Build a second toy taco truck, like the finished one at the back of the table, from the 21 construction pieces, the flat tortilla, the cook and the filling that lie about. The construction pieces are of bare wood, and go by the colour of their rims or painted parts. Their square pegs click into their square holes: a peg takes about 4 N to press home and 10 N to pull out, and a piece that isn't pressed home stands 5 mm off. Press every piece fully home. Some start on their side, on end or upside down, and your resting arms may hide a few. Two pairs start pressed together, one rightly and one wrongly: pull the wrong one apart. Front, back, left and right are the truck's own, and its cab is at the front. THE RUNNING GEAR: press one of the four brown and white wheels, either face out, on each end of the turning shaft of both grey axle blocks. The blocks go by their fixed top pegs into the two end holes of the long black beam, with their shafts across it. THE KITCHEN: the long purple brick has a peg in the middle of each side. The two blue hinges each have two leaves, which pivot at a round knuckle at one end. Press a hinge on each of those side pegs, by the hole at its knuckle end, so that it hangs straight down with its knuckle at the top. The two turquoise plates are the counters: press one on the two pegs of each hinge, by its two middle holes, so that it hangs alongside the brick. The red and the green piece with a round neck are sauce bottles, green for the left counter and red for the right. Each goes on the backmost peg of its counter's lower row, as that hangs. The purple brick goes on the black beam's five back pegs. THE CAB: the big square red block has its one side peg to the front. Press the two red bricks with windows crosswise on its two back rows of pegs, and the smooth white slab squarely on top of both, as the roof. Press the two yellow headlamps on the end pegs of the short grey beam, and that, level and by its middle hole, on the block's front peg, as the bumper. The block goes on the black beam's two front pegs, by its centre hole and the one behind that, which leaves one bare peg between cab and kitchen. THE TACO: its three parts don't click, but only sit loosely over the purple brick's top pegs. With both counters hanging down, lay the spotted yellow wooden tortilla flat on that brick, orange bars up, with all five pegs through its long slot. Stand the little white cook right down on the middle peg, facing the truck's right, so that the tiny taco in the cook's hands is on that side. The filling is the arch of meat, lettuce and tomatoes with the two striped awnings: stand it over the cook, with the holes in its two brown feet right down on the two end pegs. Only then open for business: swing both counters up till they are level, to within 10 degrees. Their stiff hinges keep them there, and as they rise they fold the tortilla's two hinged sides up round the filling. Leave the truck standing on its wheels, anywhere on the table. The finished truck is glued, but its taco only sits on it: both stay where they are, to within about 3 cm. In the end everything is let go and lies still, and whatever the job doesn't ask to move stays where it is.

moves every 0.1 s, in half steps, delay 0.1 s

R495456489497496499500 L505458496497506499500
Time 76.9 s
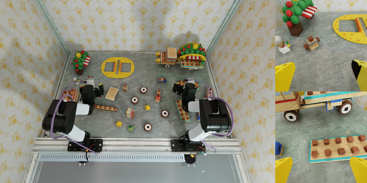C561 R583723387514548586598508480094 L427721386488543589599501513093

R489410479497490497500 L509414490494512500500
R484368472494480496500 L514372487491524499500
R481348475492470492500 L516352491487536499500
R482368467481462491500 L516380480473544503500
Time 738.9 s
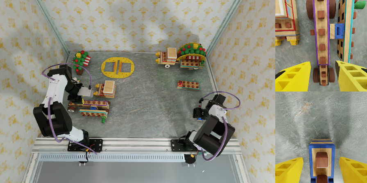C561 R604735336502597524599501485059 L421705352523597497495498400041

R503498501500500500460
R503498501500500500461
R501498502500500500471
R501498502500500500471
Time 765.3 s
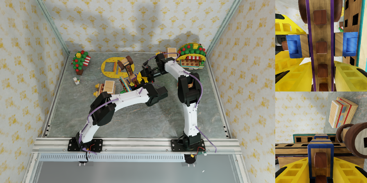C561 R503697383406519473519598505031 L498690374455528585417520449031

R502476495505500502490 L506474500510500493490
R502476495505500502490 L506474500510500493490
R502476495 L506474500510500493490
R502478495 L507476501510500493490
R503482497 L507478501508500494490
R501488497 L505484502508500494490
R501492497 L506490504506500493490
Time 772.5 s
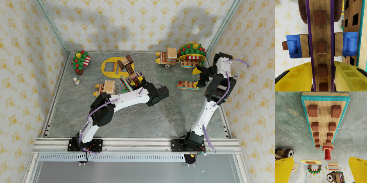C561 R601719396446584509488503401090 L499686374456526586417526450031

R578556484489506489500
R572554480487506490500
R568550480487506490500
R562548482487506490500
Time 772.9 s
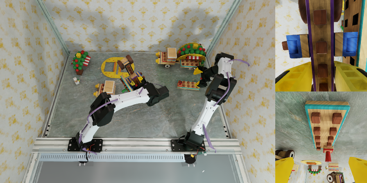C561 R603720396446584509488503401090 L499686374456526586417526450031

R559550481487508490500
R559550480487508490500
R559552480487508490500
R553546482489506489500
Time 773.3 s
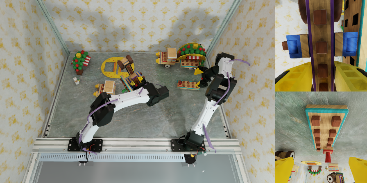C561 R605721396447584508487502401090 L499686374456526586417526450031

R537532489494504492500
R517514499500500494500
R502504506
R500502506
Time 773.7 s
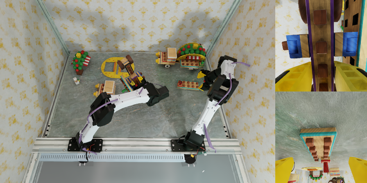C561 R611726393449586505485497401090 L499686374456526586417526450031

R499502507
R498500505
R497500503
hold
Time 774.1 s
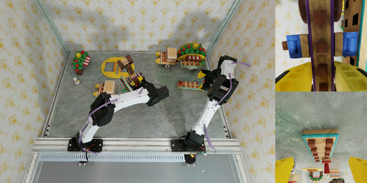C561 R612726394450587506485498401090 L499686374456526586417526450031

hold
hold
hold
R498496501
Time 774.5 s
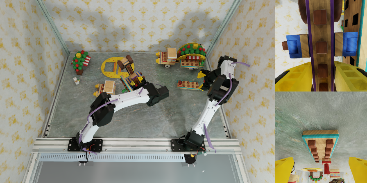C561 R612726393450587506485498401090 L499686374456526586417526450031

R498496501
R498496501
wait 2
R486512504
R476524506500498500500
R471530508
R474516515
R479510517506500498500
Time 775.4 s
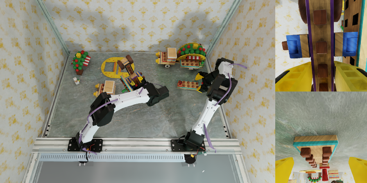C561 R609732392449586503487496401090 L499686374456526586417526450031

R487504516506502498500
R490504513506504498500
R488502512506504498500
R488500512504504498500
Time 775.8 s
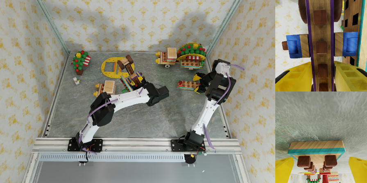C561 R607735393449586503488496401090 L499686374456526586417526450031

R487494516506504498500
R490492517506504498500
R490490513506504500500
R491490510
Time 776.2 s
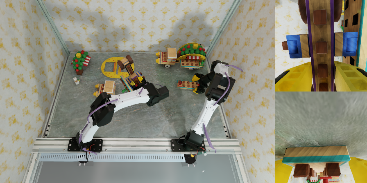C561 R606737393449586503488497401090 L499686374456526586417526450031

R493490509
R493488509
R495488509
R495488509
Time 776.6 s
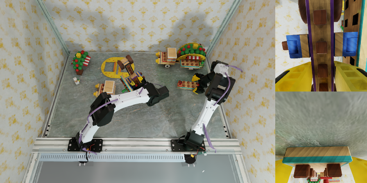C561 R605737394449586505487498401090 L499686374456526586417526450031

R494490507
R496490506
R499490503
R503490501
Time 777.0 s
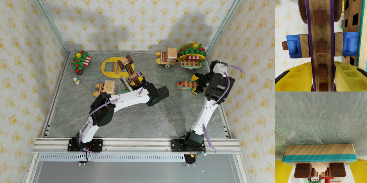C561 R604737394449586505486498401090 L499686374456526586417526450031

R504490500
R504492500
R504496498
hold
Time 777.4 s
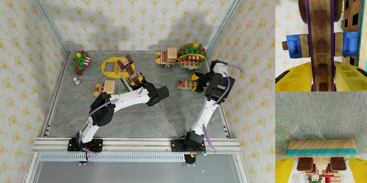C561 R604736395450586506486499401090 L499686374456526586417526450031

R502500499498500501460
R502500499498500501460
R502500499500500500460
R502500499500500500460
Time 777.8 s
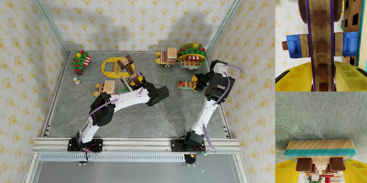C561 R604736395450586506486499401063 L499686374456526586417526450031

R500500500500498500460
R500500500500498500460
hold
hold
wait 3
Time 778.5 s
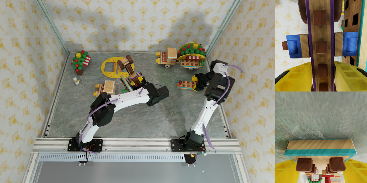C561 R604736395450586506486499401063 L499686374456526586417526450031

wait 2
R498502496
R498502496
R498486496 L495508474496510510490
R498468496 L489516448490520522490
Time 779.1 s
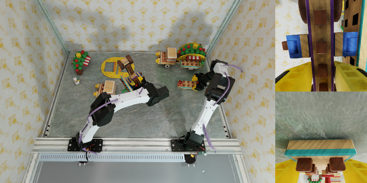C561 R604736395450586506487500401063 L499686374456525586417525450031

R499452498 L484518426486528528490
R498444496 L492492419487532521490
R494440492507488501490 L494474420490532513490
R491436489517476504490 L491478423489530515490
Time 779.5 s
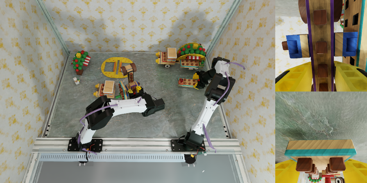C561 R605730396450586507487500401063 L495694363462524589408501460031

R485430485526466504490 L488492425488530523490
R480418489535460505490 L487502423487530525490
R473414488540458507490 L484504422488530527490
R466416486543456508490 L484502422488530527490
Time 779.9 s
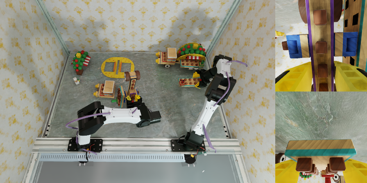C561 R604723394449586506503509400063 L493695350473523593404484476031

R460426482543456510490 L486496447490520517490
R452438475540456511490 L486492471491510510490
R447450472540456511490 L485488491493502505490
R443454474540456511490 L483490496493500503490
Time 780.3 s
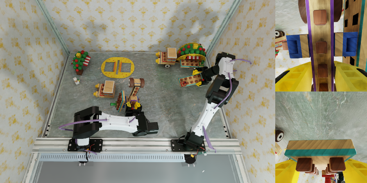C561 R600713392446583511524528407063 L494696342482523596404476488031

R442456475541456511490 L483490496493500503490
R438456481545456509490 L483490496493500503490
R436460482548456510490 L486490497494498502490
R437462485550456509490 L490496498494498502490
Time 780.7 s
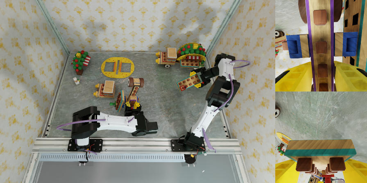C561 R593708386441580511541542419063 L493695342482524596404476488031

R439468489552456510490 L495504498
R440470491554458510490 L499504498
R437474490556458509490
R438474492556458509490
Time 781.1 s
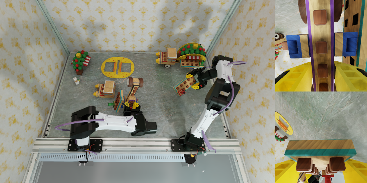C561 R585704381435575512555556438063 L492695342481525595404473488031

R438474492559458510490
R439476493557458511490 L503498501
R439480489557460511490 L503498501
R438480492557460511490 L503498501
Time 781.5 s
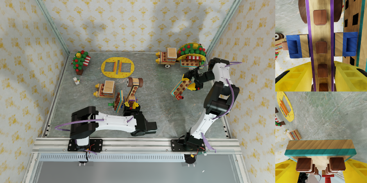C561 R576701377431571512563568463063 L491695341481526595404473488031

R437480490557460513490 L503498501
R437478490559460512490 L503498501
R436482488560460514490 L503498501
R436482488558462514490 L503498501
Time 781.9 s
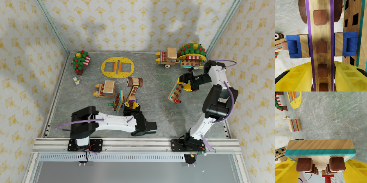C561 R568700373426567512566575490063 L491695341481526595404474488031

R436482488559462516490
R437484490559462516490
R436484488559462516490
R436484488560464518490
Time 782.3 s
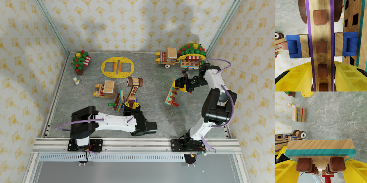C561 R559699368422561510562576519063 L492695342481526595404474488031

R435484486560464518490
R437484485561464520490
R436486488561464520490
R436486488561466522490
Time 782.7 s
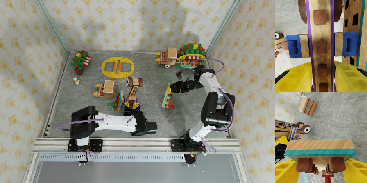C561 R551699364417556507553572545063 L492695342481526595404474488031

R435488486561466522490
R437486485562466524490
R437484485563466526490
R437486485561466526490
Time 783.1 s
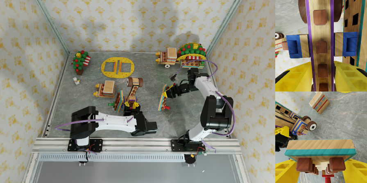C561 R542699359414550504539562568063 L492695342481526595404474488031

R435486486561466526490
R435486486562466528490
R435486486562468528490
R437486485563468530490
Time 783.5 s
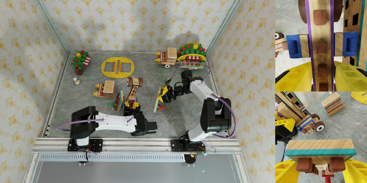C561 R533701355410544499522547585063 L492695342481526595404474488031

R437488485563468530490
R436488488563468532490
R446488490556472530490
R455484495550476531490
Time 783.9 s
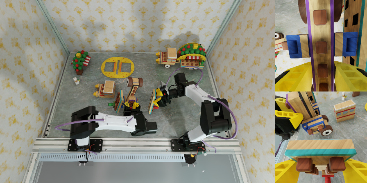C561 R525703351408539494505529596063 L492695342481526595404474488031

R462482499545480529490
R464486496540480529490
R461486495532484524490
R461482495524488520490
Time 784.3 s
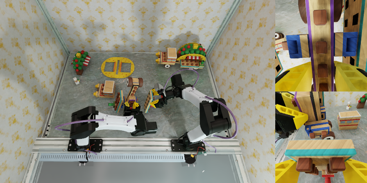C561 R520703350406534492496513599063 L492695342481526595404474488031

R466480497516490517490
R476480499511494515490
R478480499510496513490
R477482497507496512490
